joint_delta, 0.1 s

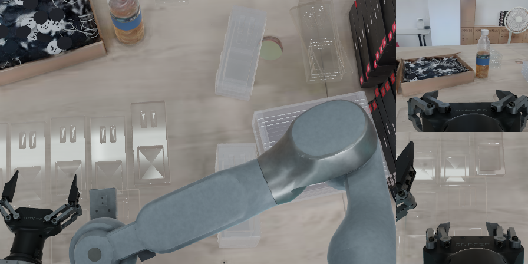R joints 8 89 -79 104 150 19 80, 306 105 78, 24 0 -97, -1 -100 0, 65. L joints 110 -73 -34 -128 -16 14 -1, 413 220 171, 94 -15 -30, -15 -99 2, 102. Camera 89 -21 1276, 32 -2 -95, -8 -100 0

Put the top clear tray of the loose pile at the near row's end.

R462528496476469509512480
